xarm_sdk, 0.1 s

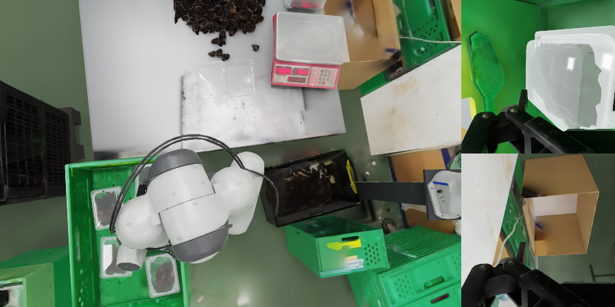R 346 -446 395, 46 0 -89, 1 100 1, 88. L 2 853 47, 66 0 -75, -75 -7 -65, 87. Camera 37 617 1165, 10 -9 -99, -1 -100 9
right.set_servo_cartesian([345.7, -445.9, 395.1, 179.5, 27.6, 179.3])
right.set_gripper_position(850)
left.set_servo_cartesian([1.6, 852.9, 46.5, -139.1, -2.7, -87.2])
left.set_gripper_position(847)

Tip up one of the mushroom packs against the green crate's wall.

left.set_servo_cartesian([36.0, 849.7, 83.6, -137.5, -3.5, -87.4])
